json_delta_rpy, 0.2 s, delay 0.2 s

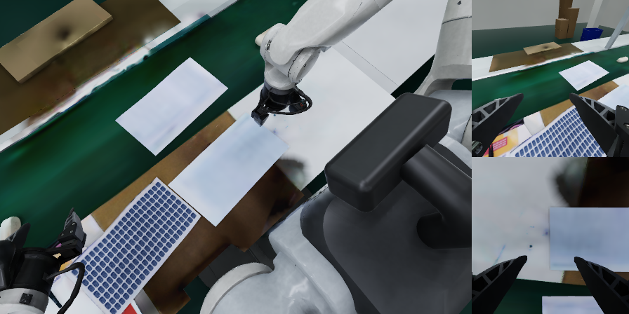R 302 -156 98, 1 0 -100, -9 100 0, 82. L 357 401 245, 76 -32 -57, -39 -92 0, 82. Camera 92 163 752, 25 -22 -94, -66 -75 1

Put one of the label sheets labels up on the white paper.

{"right": {"position": {"x": -0.1, "y": 0.8, "z": -8.8}, "grip": 0.81}}
